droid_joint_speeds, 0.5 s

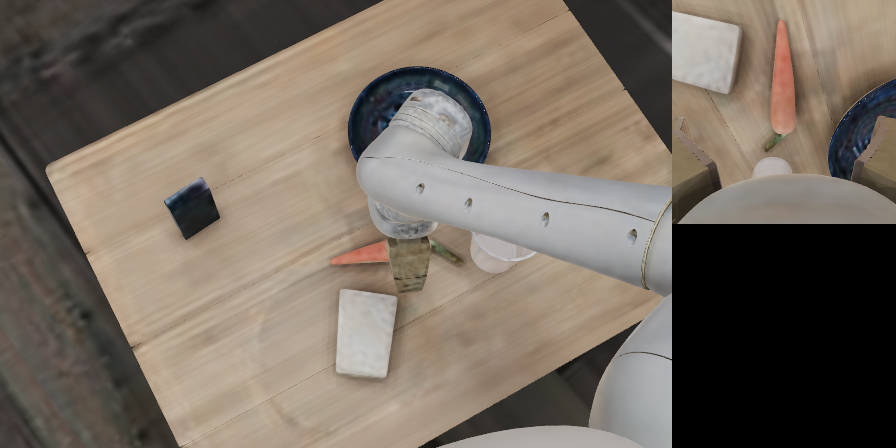R joints -20 32 42 95 -23 62 -44, 471 -223 89, 1 0 -100, 95 -32 0, 128. Camera 178 14 1238, 28 -14 -95, -45 -89 0

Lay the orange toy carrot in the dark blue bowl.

[0.00, 0.00, 0.00, 0.00, -0.01, 0.00, 0.01, 0.31]
